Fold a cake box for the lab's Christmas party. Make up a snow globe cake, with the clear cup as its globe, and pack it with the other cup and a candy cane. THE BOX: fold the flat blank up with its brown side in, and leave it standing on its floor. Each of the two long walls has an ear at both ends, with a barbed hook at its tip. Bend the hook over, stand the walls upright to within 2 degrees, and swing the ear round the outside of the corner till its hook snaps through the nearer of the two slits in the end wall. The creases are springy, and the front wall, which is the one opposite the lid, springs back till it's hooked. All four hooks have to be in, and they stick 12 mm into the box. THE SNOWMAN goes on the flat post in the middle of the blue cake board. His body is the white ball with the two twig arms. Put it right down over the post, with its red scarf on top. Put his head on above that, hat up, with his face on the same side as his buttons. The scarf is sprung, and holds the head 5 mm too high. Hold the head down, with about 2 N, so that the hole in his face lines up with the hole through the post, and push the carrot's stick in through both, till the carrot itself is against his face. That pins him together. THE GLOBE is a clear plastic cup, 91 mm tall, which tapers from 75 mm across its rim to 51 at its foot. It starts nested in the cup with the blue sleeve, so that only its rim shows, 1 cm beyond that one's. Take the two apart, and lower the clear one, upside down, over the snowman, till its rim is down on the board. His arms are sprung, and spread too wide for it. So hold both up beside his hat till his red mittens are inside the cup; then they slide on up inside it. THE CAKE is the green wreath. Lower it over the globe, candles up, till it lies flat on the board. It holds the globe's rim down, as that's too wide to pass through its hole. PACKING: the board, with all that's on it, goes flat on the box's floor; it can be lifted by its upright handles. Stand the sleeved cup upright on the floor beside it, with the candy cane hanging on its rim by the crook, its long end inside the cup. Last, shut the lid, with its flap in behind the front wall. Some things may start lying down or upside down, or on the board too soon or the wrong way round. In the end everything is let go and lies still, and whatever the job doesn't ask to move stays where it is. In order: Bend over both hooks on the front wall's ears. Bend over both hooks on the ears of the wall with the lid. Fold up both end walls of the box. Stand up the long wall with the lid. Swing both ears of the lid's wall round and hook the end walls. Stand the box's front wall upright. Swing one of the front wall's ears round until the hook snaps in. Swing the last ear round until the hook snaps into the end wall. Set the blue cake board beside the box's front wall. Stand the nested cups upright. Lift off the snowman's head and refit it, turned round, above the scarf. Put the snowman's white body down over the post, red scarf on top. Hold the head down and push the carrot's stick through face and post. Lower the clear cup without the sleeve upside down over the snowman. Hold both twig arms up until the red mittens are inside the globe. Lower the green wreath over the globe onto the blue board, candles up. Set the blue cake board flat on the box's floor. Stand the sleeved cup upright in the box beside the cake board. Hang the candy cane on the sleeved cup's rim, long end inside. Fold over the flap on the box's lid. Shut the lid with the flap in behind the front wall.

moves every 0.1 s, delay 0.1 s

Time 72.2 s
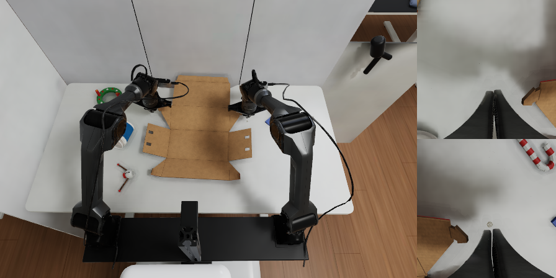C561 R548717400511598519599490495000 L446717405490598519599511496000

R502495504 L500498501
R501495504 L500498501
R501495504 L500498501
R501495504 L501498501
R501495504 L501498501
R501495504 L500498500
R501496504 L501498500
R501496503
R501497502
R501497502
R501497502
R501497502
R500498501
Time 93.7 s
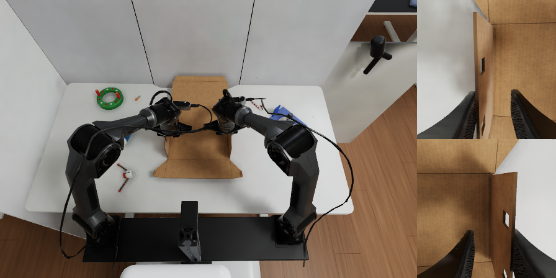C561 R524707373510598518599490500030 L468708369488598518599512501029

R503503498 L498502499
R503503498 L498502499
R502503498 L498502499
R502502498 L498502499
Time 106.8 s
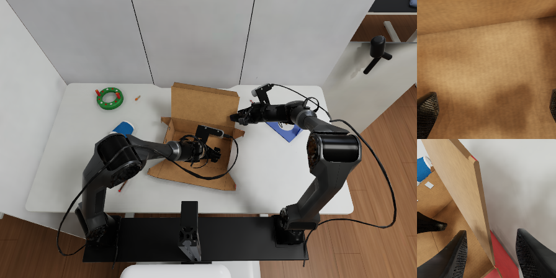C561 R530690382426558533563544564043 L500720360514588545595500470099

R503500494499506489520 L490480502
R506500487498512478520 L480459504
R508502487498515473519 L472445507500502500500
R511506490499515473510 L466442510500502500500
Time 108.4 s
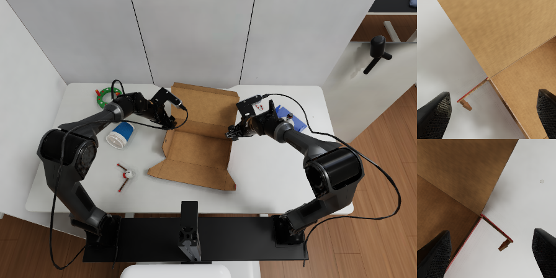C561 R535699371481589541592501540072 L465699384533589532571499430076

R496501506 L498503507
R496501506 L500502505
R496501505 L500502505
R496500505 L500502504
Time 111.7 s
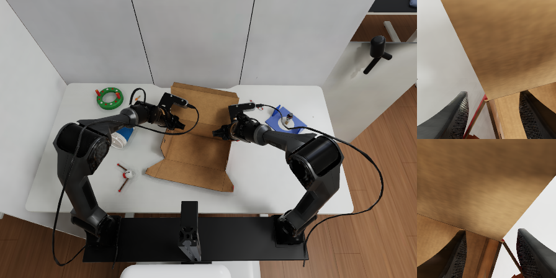C561 R528706373496588547600501506040 L469708385518589542592500461040

R503500497499518499490 L500498494500485499490
R504500498499510499494 L500498495500492499493
R505500499499505499500 L500499495
R503500500 L501498495
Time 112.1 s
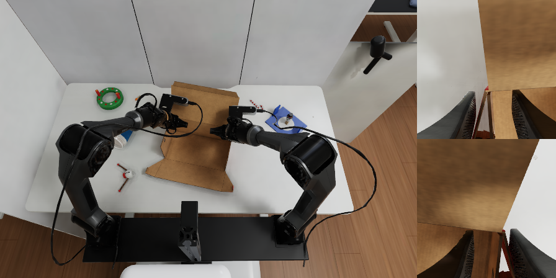C561 R528707372502588547600501492030 L469708385513588545596499474031

R503500500 L501498495
R503499500 L501498495
R503499500 L501499495
R503500500 L502499495
R503500500 L501498495
R502499500 L501499495
R503499500 L501499495
R503500500 L501498495
R502500500 L501498495
R502499500 L501499495
R503499500 L501499495
R503500500 L501498495
R502500500 L501498495
R503499500 L501498495
R503499500 L502499495
R504500495500509499484 L498499495500497500484
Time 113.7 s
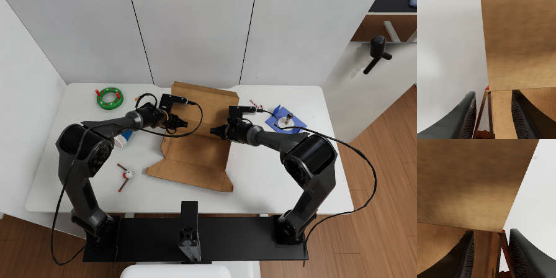C561 R528707372503588547600501492030 L469708385513589545597499474031

R505500490499516499484 L495499496500494500484
R503499492499514499487 L496499497500495500486
R501499495500508500494 L499499497500497500493
R500498499500504500495 L502498497500499501494
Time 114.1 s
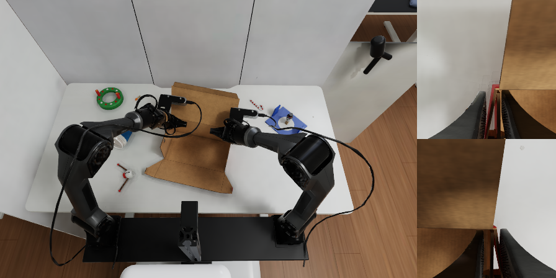C561 R529707370510589545598500480010 L467708384510589545598500479010

R498498500 L503498496
R498498501500501500493 L503498497500500500492
R499498501500501500494 L502498498500500500495
L501498498
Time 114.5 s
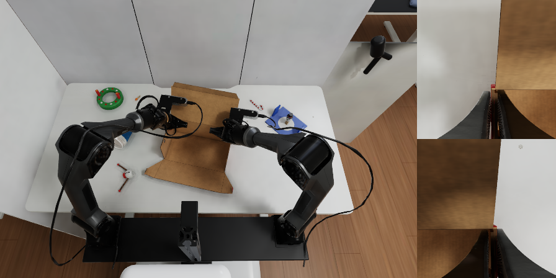C561 R529707370509588546598501478005 L468708384510589545598500479005

L501498499
L501498499
L501498499
R497498509500495499496 L499498498500496500496
R496498518501491500496 L497498497500492500496
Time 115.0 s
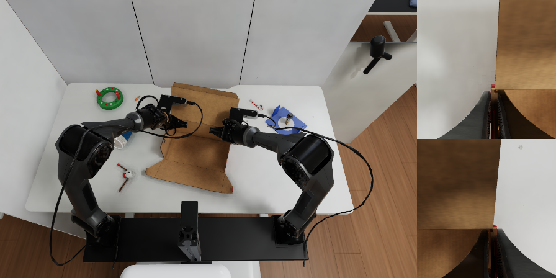C561 R529707371510588546598500479005 L468708384509589545598500480005

R495499524501487499496 L495499496500488499496
R494500526501486500496 L494499495500487500496
R494499525500486500496 L494499494500486500496
R495499524500486500496 L494499494500485500496
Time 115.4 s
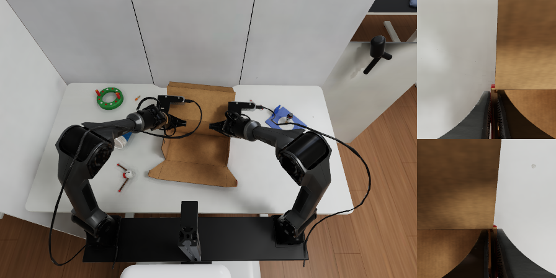C561 R527706379504588547600500492005 L465708383503589546600500493005

R496499515500490500496 L497499495500489499496
R497501507500495501496 L499499497500494500496
R498501501500498501527 L500498498500498500526
R498501499500499501526 L500498499500499500526
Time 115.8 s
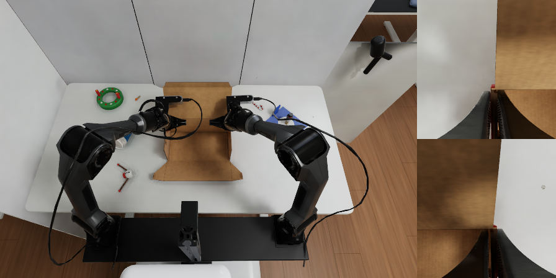C561 R527706383500589546600500500012 L464708382499589546600500502011

R498501499500500501518 L500498499500499500519
hold
hold
hold
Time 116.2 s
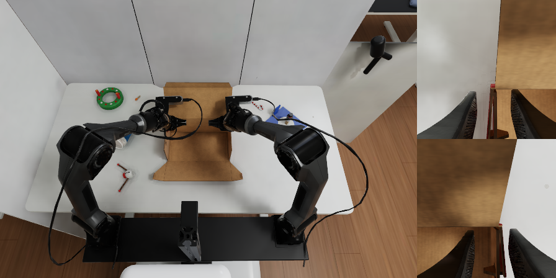C561 R526706382499589546600500501029 L465708382499589546600500502029

L500498500
hold
hold
L500498501
L500498501
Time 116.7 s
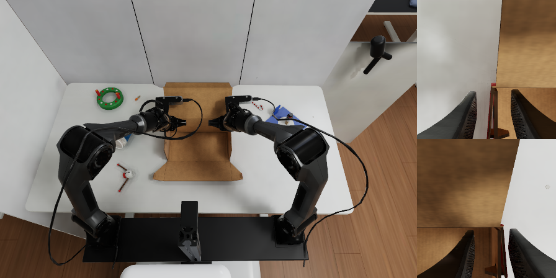C561 R526707382499588547600501501029 L464707382499589546600500503029

L500498501
hold
L500498501
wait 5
R501485491 L500485490500502501500
R501471482499502500500 L501471480500503502500
R505471469493510502523 L505470459503519511500
R508478460486518503523 L508480442504533520500
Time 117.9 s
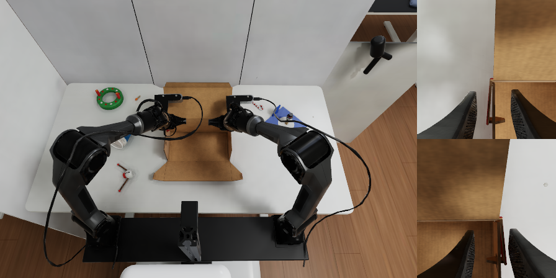C561 R526701379499589546600503498040 L466699377500587548600501499029

R510488452480526505528 L510492432506545527506
R509492448477531506517 L509496431507550531506
R509496439473537508510 L509504432508551531500
R509499432470541509500 L510510433509551531500
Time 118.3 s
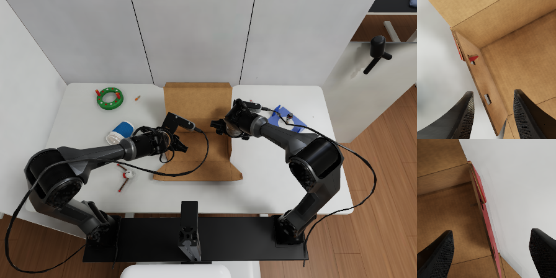C561 R529698363504597523594504466069 L471695355503584554581530450034

R506499451479529507500 L509522434509550531500
R504499472488516503500 L509529434509550531500
R504499489495505500500 L508535441509547528500
R504498495 L508537447509543526500
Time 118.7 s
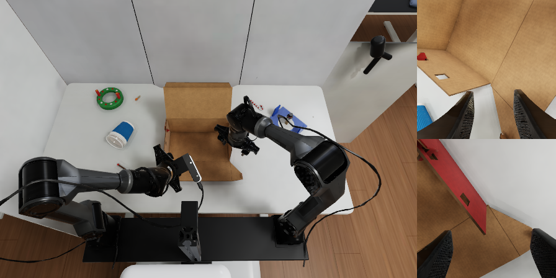C561 R529698352502600506583502444069 L476702333509581558529554421034

R504498496 L504540473506527517500
R503498496 L501541496504513510500
R503498496 L498529506501504504500
R503498496 L497518503500502502500
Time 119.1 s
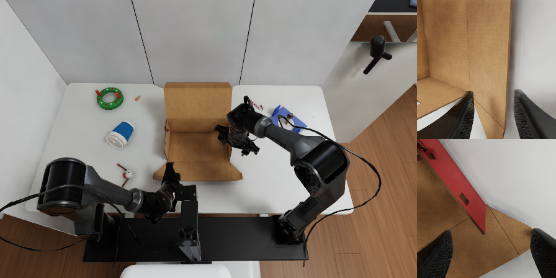C561 R529698352502600506583502444069 L478713327512579560502561420034

R503498496 L495509500
R503498496 L494508500500500503500
R503498497 L493507499499500503500
R502498498 L493507499499500503500
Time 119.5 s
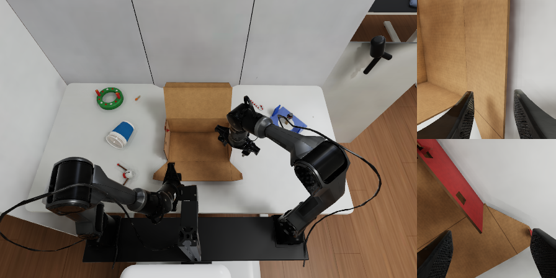C561 R530698351503600505583500444069 L479713327513579560503560420034

L494507499499500503500
L494507499499500503500
L494507499499500503500
L494506499499500503500
L494506499499501503500
L494506500500501503500
L494506500
L494505500
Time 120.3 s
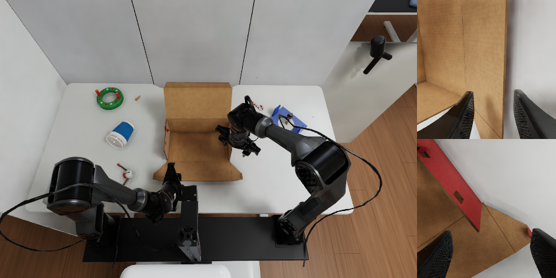C561 R530698351503600505582500443069 L478714327513579560502560420034

L495504500
L495504500
L495504500
L495504500
L495504500
L495504500
L496503500
L498502500
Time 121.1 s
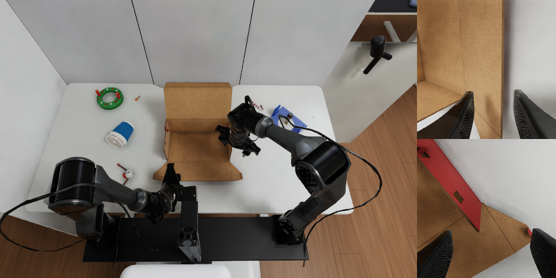C561 R530698351503600505582500443069 L477715327512579560501560420034

hold
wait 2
L501507505
L502513511
L503518514
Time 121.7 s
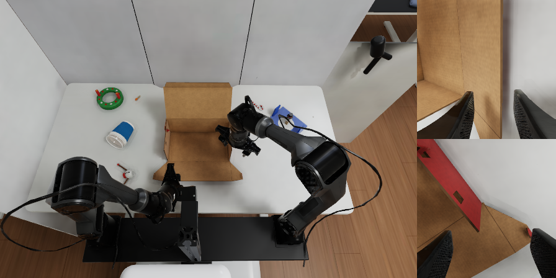C561 R530698351503600505582500443069 L477717329511579560500560420034

L504519515
L504513509500500499493
L504506505500500499493
L504501502
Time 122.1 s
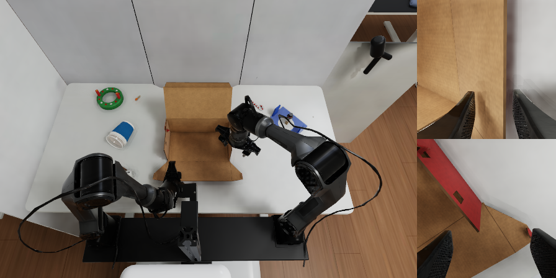C561 R530698351503600505582500443069 L477722332510579560500560420029

L503499501
L504499500
L504499500
L504499500500500499491
L503499501500499499491
L503499501500499499494
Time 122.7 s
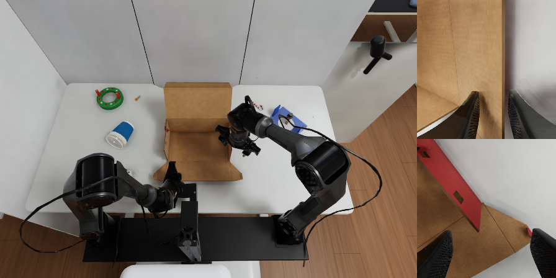C561 R530698351503600505582500443069 L477722332510579560500560420021

L503499501
L504499501
L504499501
L504492504500500498492
L504486506500500498492
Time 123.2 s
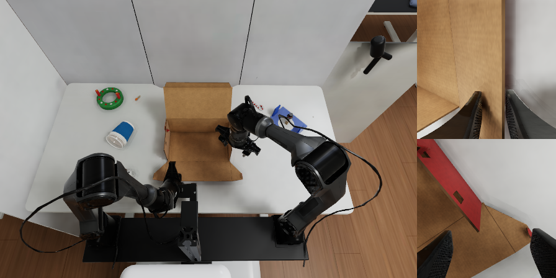C561 R530698351503600505582500443069 L477722332510579560499560420017

L504482509500500499493
L504480510499499498494
L504480512499499498488
L504481513499500498490
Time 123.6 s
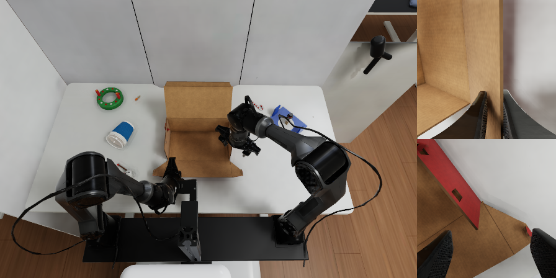C561 R530698351503600505582500443069 L477716336510578561499562421008

L504484512494500498494
L504490509488500499500
L504492508480501499500
L504492508477501499500
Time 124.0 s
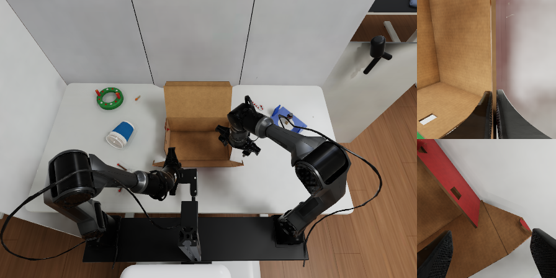C561 R530698351503600505582500443069 L477711341509583555501555416002

L504494505482502498500
L504494507480502498499
L503494509478501498499
L503493512474502498499
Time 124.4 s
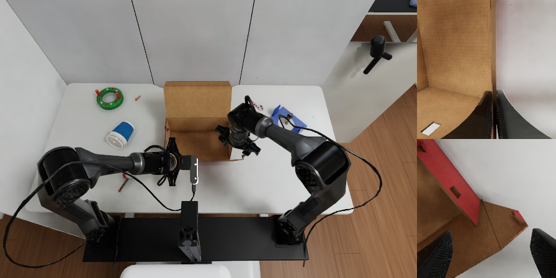C561 R530698351503600505582500443069 L477709345510593535501535407002

L504493513472501498499
L505495510476501498499
L504497507480501498499
L503498505483501498499
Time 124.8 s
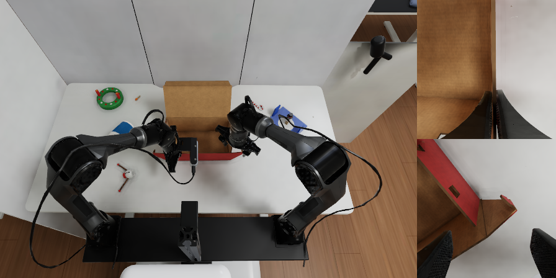C561 R530698351503600505582500443069 L477708350511599510502509400002

L503497505485501498499
L504498502490501498499
L504498499494501498499
L504498498497500499499
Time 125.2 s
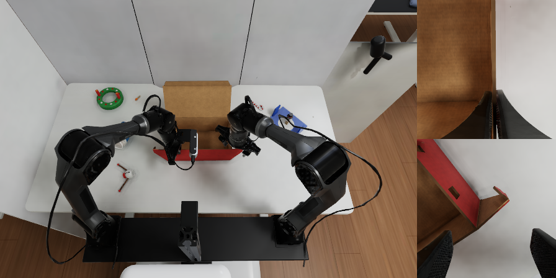C561 R530698351503600505582500443069 L477708352511599499502498400003

L504498497
L504499497
L504499498
L504499498
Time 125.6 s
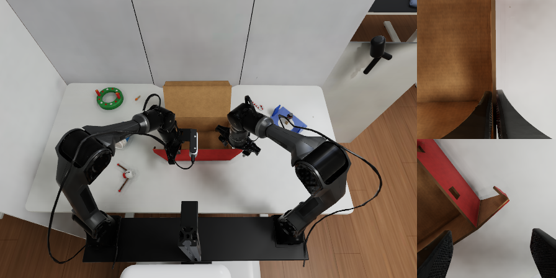C561 R530698351503600504582500443069 L477708352511599498502498400003

L504499497
L504499498
L504499497
L504499498
L504499498
L504499497
L504499497
L504499498
R500509502 L504499498
R501517504 L504499498
R501524506 L504499497
R500529508 L504499498
R498521509501496501489 L503499498
R496512509501493501489 L503499497
